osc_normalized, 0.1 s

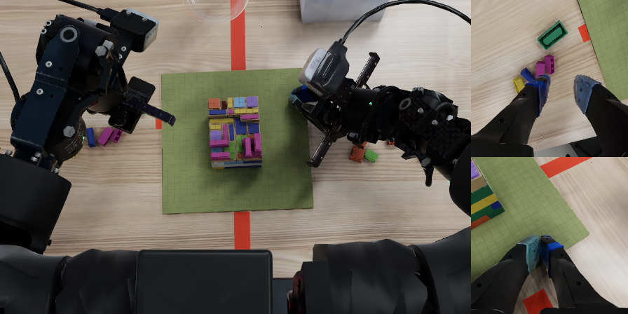R 318 -77 13, 42 67 -62, 85 -53 0, 0. L 284 142 66, 7 -4 -100, -45 -89 0, 23. Camera -15 -2 849, 29 1 -96, -3 -100 -1

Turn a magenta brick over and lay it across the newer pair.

[0.000, 0.000, 0.000, 0.000, 0.000, 0.000, 1.00, 0.006, 0.011, -0.034, 0.006, 0.009, -0.011, 0.52]
